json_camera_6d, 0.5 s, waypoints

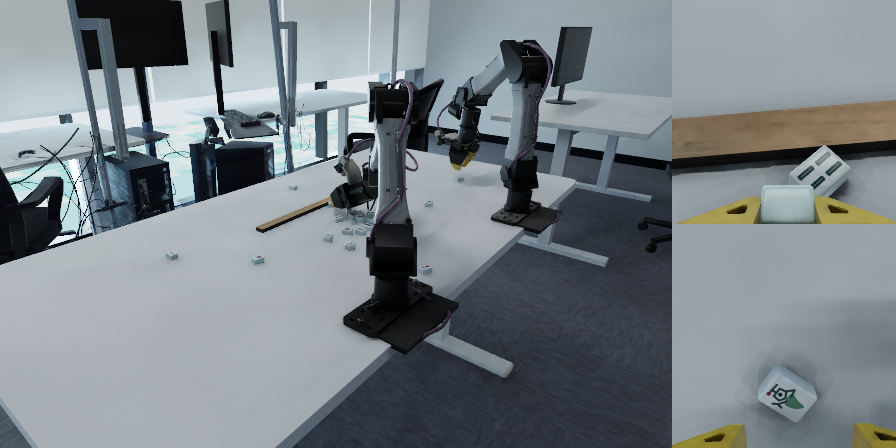R 414 -195 1547, -5 86 50, 65 -35 68, 37. L 2 -69 1295, -66 17 73, 68 -26 68, 16. Camera 476, 0 -92 -39
{"right": {"position": [0.414, -0.195, 1.547], "rotation": [-0.762, -0.359, 0.538, 0.645, -0.353, 0.678], "gripper": 0.037}, "left": {"position": [0.002, -0.069, 1.295], "rotation": [-0.307, -0.950, -0.057, 0.684, -0.261, 0.681], "gripper": 0.016}}

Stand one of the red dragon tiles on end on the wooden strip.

{"right": {"position": [0.417, -0.197, 1.543], "rotation": [-0.997, -0.067, 0.043, 0.072, -0.508, 0.858], "gripper": 0.038}, "left": {"position": [-0.005, -0.086, 1.299], "rotation": [-0.291, -0.949, -0.119, 0.672, -0.291, 0.680], "gripper": 0.009}}
